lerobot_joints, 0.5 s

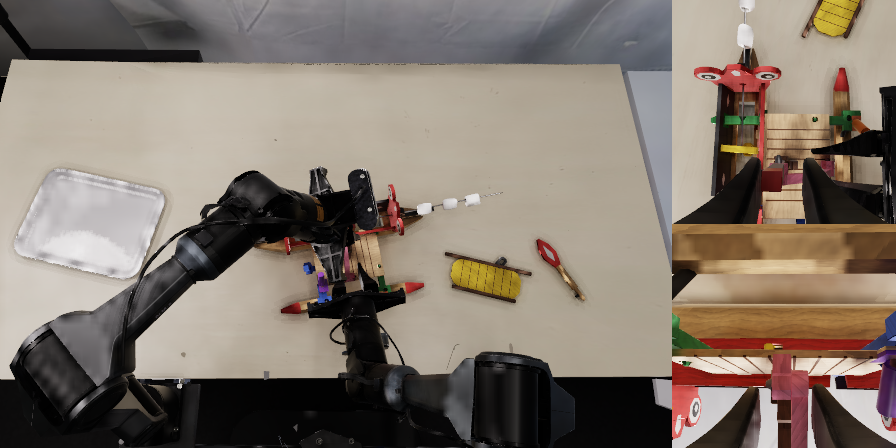R joints 82 104 -34 -91 55 -28, 224 -41 85, 87 12 -47, -15 99 -3, 27. L joints -46 94 -83 -15 56 41, 256 -34 232, 18 -48 -86, -98 -18 -11, 20. Camera 7 2 933, 34 -2 -94, 0 -100 2
{"right_j1.pos": 81.9, "right_j2.pos": 104.4, "right_j3.pos": -34.3, "right_j4.pos": -91.2, "right_j5.pos": 55.2, "right_j6.pos": -28.1, "right_grip.pos": 28, "left_j1.pos": -46.0, "left_j2.pos": 94.2, "left_j3.pos": -82.9, "left_j4.pos": -15.1, "left_j5.pos": 55.7, "left_j6.pos": 41.1, "left_grip.pos": 20}

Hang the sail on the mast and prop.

{"right_j1.pos": 76.4, "right_j2.pos": 95.0, "right_j3.pos": -40.0, "right_j4.pos": -85.5, "right_j5.pos": 52.5, "right_j6.pos": -47.0, "right_grip.pos": 29, "left_j1.pos": -44.9, "left_j2.pos": 90.8, "left_j3.pos": -85.0, "left_j4.pos": -14.6, "left_j5.pos": 61.0, "left_j6.pos": 41.1, "left_grip.pos": 21}
